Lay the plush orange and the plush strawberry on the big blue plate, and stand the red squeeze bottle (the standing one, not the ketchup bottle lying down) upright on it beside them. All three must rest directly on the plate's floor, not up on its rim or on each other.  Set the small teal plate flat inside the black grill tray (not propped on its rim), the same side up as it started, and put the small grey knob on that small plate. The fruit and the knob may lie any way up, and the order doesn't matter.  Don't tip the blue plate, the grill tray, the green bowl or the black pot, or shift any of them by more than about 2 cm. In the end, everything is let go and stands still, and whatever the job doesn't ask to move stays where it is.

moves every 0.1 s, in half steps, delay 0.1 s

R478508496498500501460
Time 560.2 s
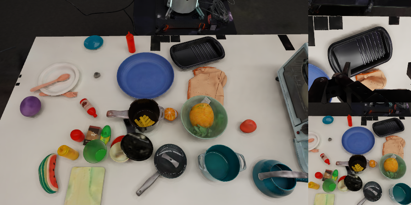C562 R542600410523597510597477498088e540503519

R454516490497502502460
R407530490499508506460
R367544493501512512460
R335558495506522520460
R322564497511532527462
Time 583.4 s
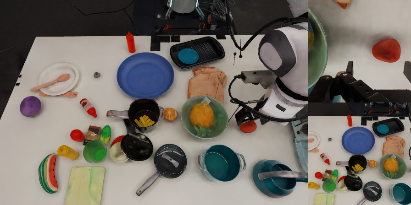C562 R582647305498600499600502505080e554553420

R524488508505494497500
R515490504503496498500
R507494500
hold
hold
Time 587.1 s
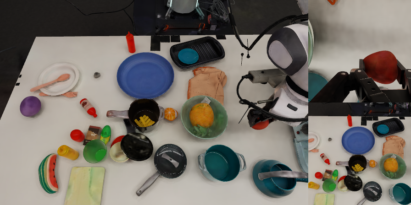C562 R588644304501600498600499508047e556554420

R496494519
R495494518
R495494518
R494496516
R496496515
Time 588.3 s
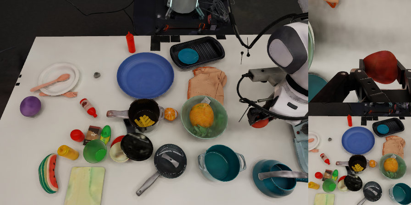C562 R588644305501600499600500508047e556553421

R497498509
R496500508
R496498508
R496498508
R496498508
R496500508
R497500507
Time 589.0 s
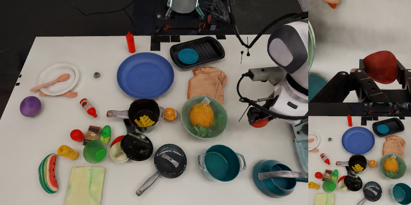C562 R588644306500600499600500508047e556552421

R496500505
R498498504
R498500504
R489480512
R480460521503502501490
R450438543503504501490
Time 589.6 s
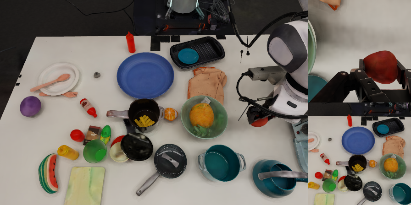C562 R587643306500600499600500508047e556550422

R423424564503506501490
R388436592503512501490
R366454612502516499490
R355476624500520500490
R352492631498522501490
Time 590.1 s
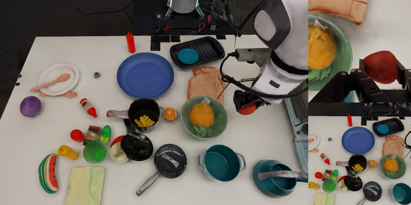C562 R571632315500600500600500500047e549535430

R355500636498524501490
R361502637498524501490
R365500636497524499490
R367496633497524499490
R370494629497524499490
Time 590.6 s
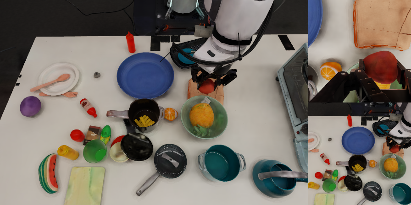C562 R541632336500600501599500483047e540518446

R369494624497524499490
R370494619497524499490
R371496616497524499490
R378524601496522501490
R384550590493520500490
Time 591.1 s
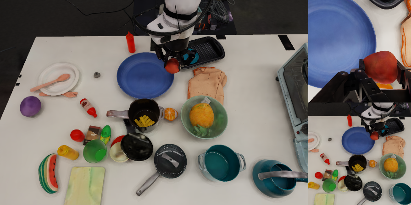C562 R516632356500600502594501467047e536509459

R420588564494514502490
R452616540496510501490
R484616516
R499612496
R504590485
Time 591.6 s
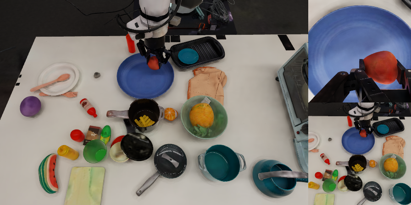C562 R499648371500600500590500456047e532509460

R504570481
R504548485
R507534488500496500490
R507520486
R506514484
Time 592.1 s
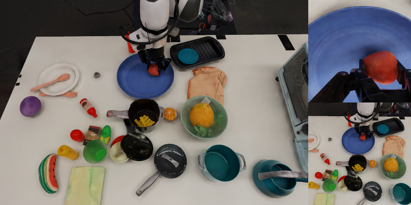C562 R499658372500600501589500455047e530513453

R505510482
R505510482
R505510482
R505510482
R505508482
R504506485
R502504489
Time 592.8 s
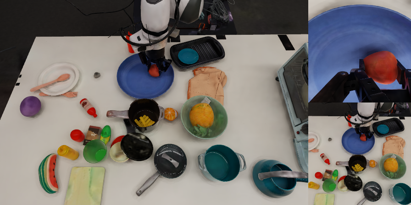C562 R500659372500600500590500456047e530514452

R500502493
R500500493
R501500494
R499500496
hold
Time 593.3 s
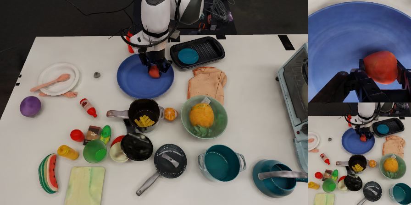C562 R500660371500600500590500457047e529514451

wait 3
R501500497500500500521
R501500497500500500521
R500500500502500499521
R500498500502500499514
R501476504502500499505
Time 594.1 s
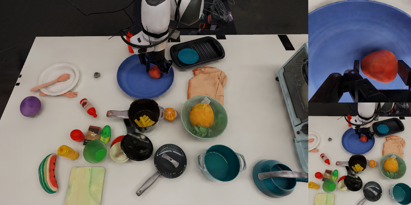C562 R500660370500600500590500457065e529514451

R503456508
R510420491503504498500
R518388473503506498500
R530390441501534497512
R541408417497562495512
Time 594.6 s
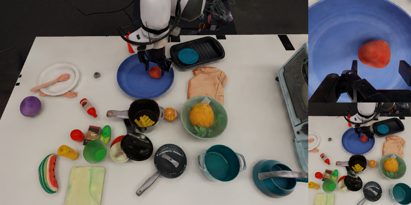C562 R500651366500600499590500456068e531513453

R547440405496584493510
R544466401496596493500
R537484398496602493500
R532492394497606492500
R529496389494608492500
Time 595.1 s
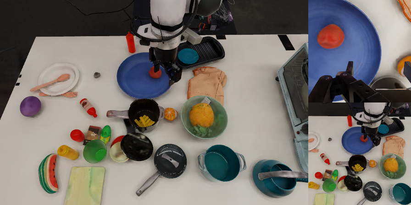C562 R509640348502600492557492418080e535514451

R528496385494608492500
R526500391493592493500
R522506396494578494500
R511516420495554496500
R503526440496538498500
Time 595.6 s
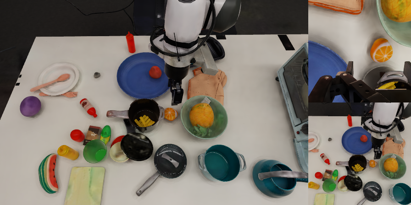C562 R516639328500599484504484401080e539521442

R496526469502524499500
R493524490504516499500
R493512497504512499500
R496502501503510501500
R496496501503508501500
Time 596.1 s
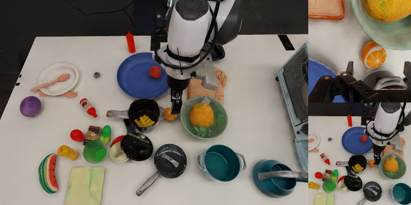C562 R517644323499599484494484401080e540526436

R497494502503508501500
R497494502503508501500
R497496502503508501500
R498496504503508501500
R498496504503508501500
R496496505503508501500
R496496505503508501500
R495496503503508501500
R496496505503508501500
R496496505502506499500
R496496505502506499500
R496496505502506499500
R496496505503506501500
R496496505503506501500
R498496504503506501500
R499496503503506501500
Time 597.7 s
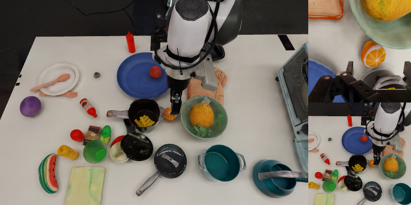C562 R516644323499599484493484402080e540526436

R499496503503506501500
R499496503503506501500
R498496504
R498496504
R498496504
R498496504
R497514495501502502500
R497532488498496504500
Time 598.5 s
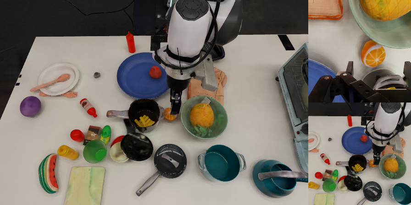C562 R516644323499599484492484402080e540526436

R496552483497490507500
R494566480497484509500
R493572478498486508500
R491570480497488507500
R491558480498490504500
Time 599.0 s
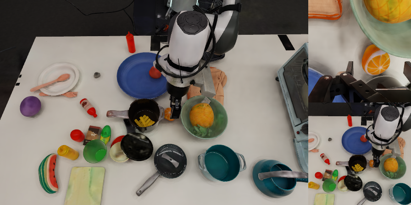C562 R516653322497599484495484401080e541531432

R492546481498492504500
R494532484497494502500
R496522486498494501500
R496512491498494501460
R496504491497494499460
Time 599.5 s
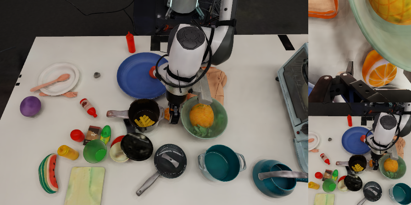C562 R516661321496599485497485401078e541536428

R497500492497494499460
R497500492497494499460
R497500495497494499460
R497500495497494499460
R500492517500496500460
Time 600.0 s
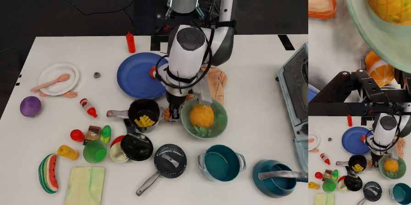C562 R516661320496599485497484401044e541536428

R502482539500496500460
R503462551500496500460
R505442562
R505420554
R504406545
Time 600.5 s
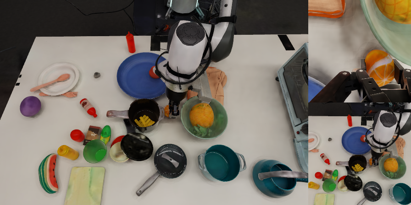C562 R516660323496599485497485401044e541534430

R499402542500494500490
R496406544503494501490
R491426540503494501490
R489444537501494502490
R493468533502492503490
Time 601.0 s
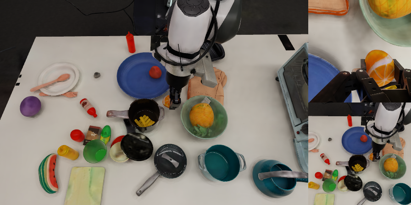C562 R515643325497598483496483402044e541524438

R497484531502492503490
R499494527504494502490
R500494524504494502490
R498494523502494503490
R498492523502494503490
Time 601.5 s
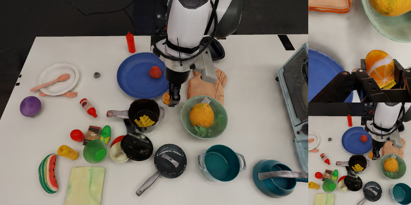C562 R515641327496598483496483402044e541522440

R498492523502494503490
R498492523502494503490
R497492521502494503490
R497492521501494502490
R499492520
R500492517
R500492514
R499492513
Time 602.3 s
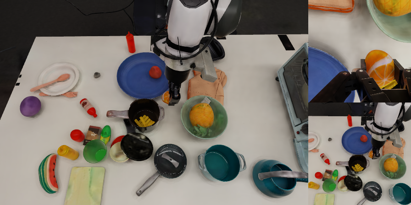C562 R515641328496599483497483401044e541522440

R499492513
R499492513
R499494513
R499494513
R498494511
R499494510
R499492510
R499492510
R499492510
R499494510
R499494510
R499494510
R499494510
R499496510
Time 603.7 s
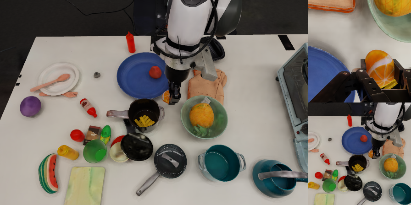C562 R515641328496599483498483401044e541521441

R498496508
R499498506
R498498504
R498498504
R498498504
R492482513501496502490
R485466524503496501490
R461464550503472501490
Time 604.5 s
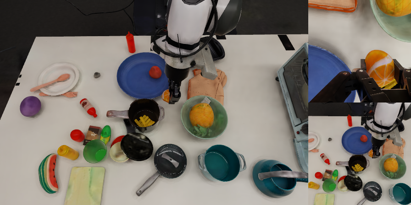C562 R514640329496599483499483401044e541520442

R440468572503450501490
R425482586500426500490
R425494589499412498490
R430502586498406497490
R435508580496402498490
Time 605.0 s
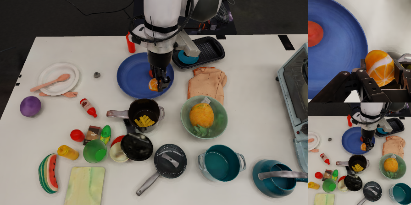C562 R501636341500599485536486408044e535516449

R441522573496400498490
R446534570496400498490
R458560560498406497490
R469580547501412497490
R485592524499440496490
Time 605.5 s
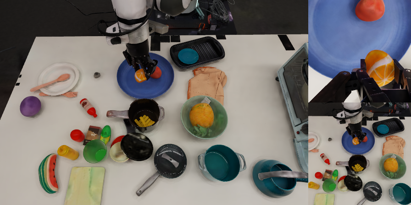C562 R487642355509599488584486447044e527514453

R496598505499464496490
R502584489498484497490
R501568480494492499490
R501548480496498498490
R500534486498500497490
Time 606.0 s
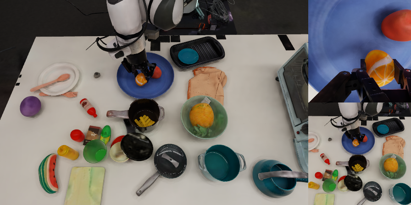C562 R487656360512599492593486465044e522519448

R496520483
R494512480
R494508480
R494508480
R494508480
R494508480
R494508480
R494508480
R494508480
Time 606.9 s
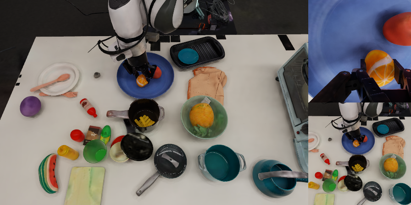C562 R487659360512599493593486466044e522520447

R495508482
R496508486
R499506491
R499504496
hold
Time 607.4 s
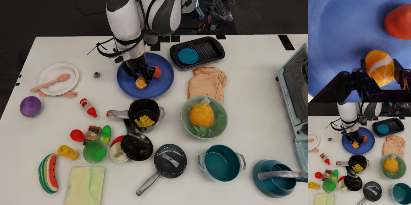C562 R487660358513599491593485465044e520521446

hold
R501496502
R501496502
R501496502
R501496504
R501496504
R501496504
R501496504
R501496504
R501496504
R501496504
R501496504500500500524
R501496504500500500524
R501496504500500500524
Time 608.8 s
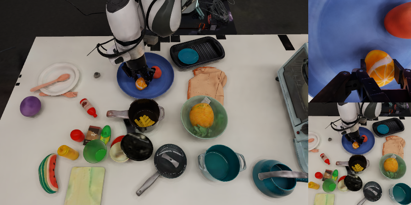C562 R487660357513599491592484465046e520522445

R502496503500500500518
R502472506502500499509
R504450509
R501408526
R497374545
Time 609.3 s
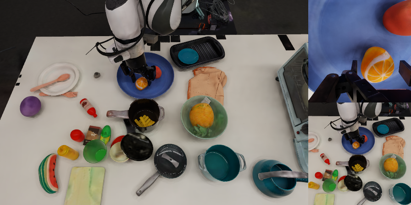C562 R486657356513599490593484466068e521520447

R482372599509504503500
R470384645513506508500
R463412684516510513500
R463432703517512515500
R470446699517514515500
